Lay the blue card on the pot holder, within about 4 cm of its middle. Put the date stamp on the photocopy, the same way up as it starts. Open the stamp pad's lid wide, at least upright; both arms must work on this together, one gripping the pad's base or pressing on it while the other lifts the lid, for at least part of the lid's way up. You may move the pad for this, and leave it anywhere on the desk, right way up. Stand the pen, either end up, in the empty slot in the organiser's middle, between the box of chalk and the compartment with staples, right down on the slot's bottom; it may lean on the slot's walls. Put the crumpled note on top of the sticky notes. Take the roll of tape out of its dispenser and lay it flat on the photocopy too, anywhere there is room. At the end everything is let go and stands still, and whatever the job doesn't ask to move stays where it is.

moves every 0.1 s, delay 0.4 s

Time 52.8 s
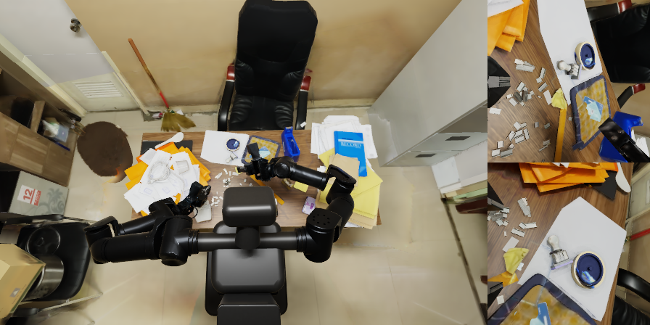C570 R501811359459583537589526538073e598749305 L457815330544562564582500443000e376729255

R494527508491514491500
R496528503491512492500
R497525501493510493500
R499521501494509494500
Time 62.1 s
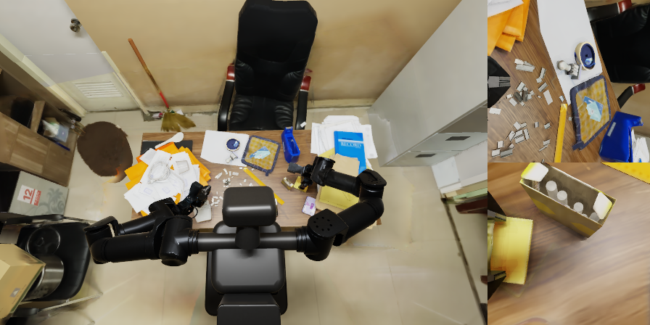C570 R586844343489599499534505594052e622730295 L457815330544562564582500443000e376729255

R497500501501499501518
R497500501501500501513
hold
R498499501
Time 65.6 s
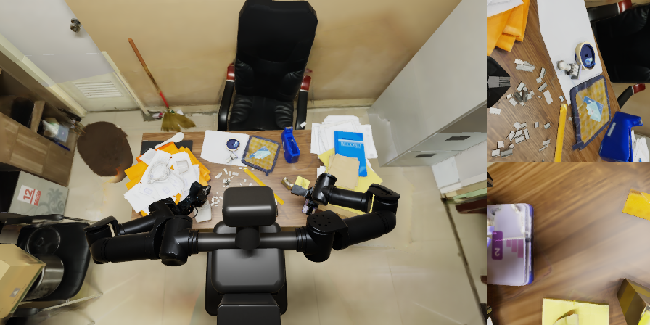C570 R596841311509600497541499591106e630726281 L457815330544562564582500443000e376729255

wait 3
R500510500
R501518500
R500520498
R500517497
R499510498
R500508498
R500509499499500501500
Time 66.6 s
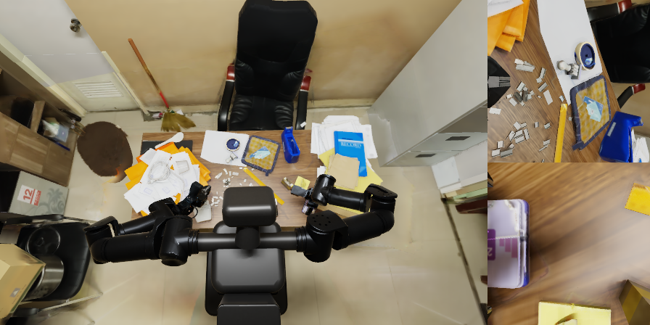C570 R596845311509600497542499591106e629728282 L457815330544562564582500443000e376729255

R500509498
R500508499
R499506499
R499506499
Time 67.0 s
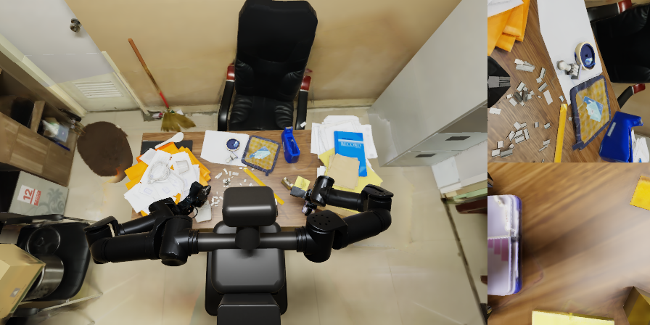C570 R596850311508600497542500591106e627731283 L457815330544562564582500443000e376729255

R499507499
R499506499
R499503499500500500460
R499501499500500500460
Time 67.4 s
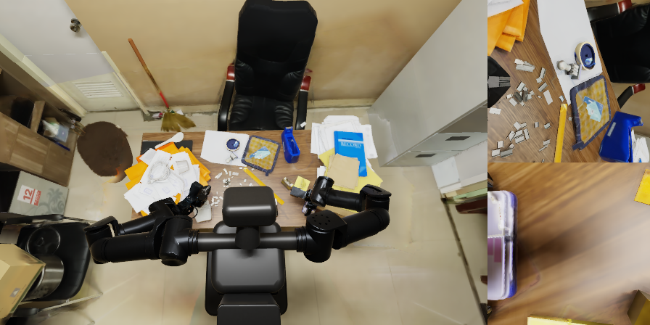C570 R596852311508600496542500591106e627732283 L457815330544562564582500443000e376729255

R500501500500500500460
R500501500500500500460
R499501499500500500460
hold
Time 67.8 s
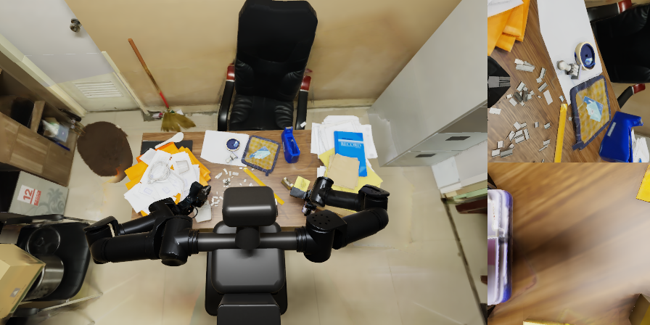C570 R596854311508600496542500591099e626733284 L457815330544562564582500443000e376729255

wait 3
R497497501
R493492502
R486484507500498500490
R480479513501496500490
R483471512501492501490
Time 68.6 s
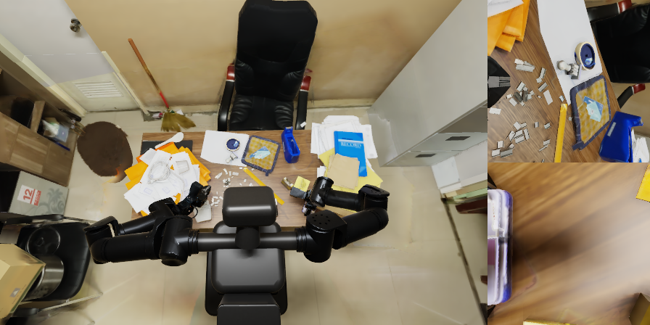C570 R596854310508600496542500591099e626733284 L457815330544562564582500443000e376729255

R490465508501488501490
R497462506501488500490
R498477503501493500490
R491480508501492500490
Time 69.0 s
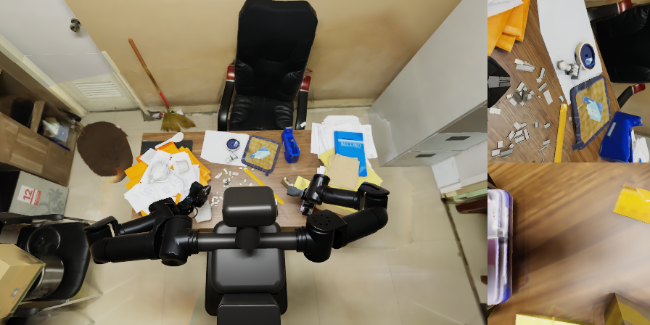C570 R591848312509600495538501593099e626732285 L457815330544562564582500443000e376729255

R484476510500487500490
R482478512501488501490
R478488514501489500490
R472495516501488500490
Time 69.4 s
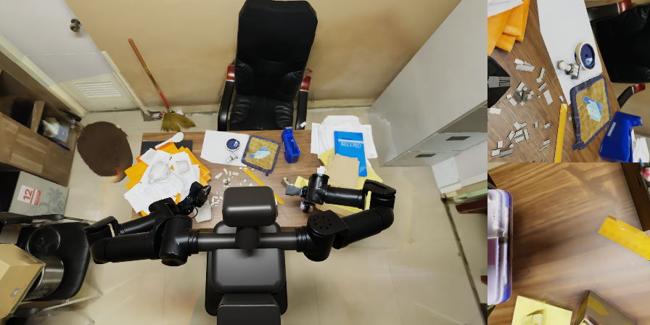C570 R588836314509600497524501597099e628726285 L457815330544562564582500443000e376729255

R465496518501487501490
R467497518501487500490 L514505501502504498500
R467498519501488500490 L528511502503508497500
R467499519500488500490 L533514503502508497500
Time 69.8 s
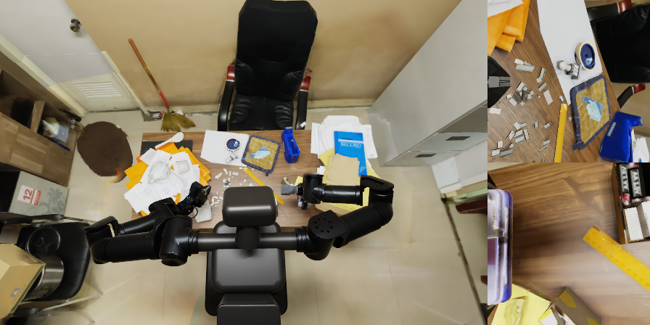C570 R581830318509600499507501600099e626724291 L457815330544562564582500443000e377729254

R480499514500492500490 L520507504502505498500
R479499514501492500490e486504514 L520507504502505497500
R474499516501490499490e480504518 L527511503503508497500
R465500516500488500490 L533513503503509497500
